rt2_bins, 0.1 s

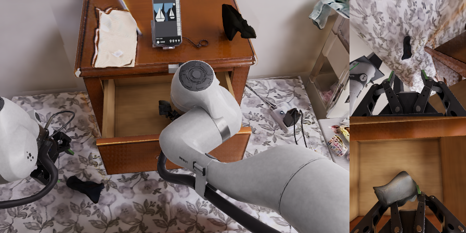R 455 -21 350, 39 5 -92, 8 -100 -2, 52. L 344 334 259, 11 -17 -98, 92 -35 17, 84. Camera -118 15 1123, 60 -1 -80, -2 -100 0

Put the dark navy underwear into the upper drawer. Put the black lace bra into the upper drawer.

0 128 128 128 128 128 128 71 130 130 110 128 128 129 20
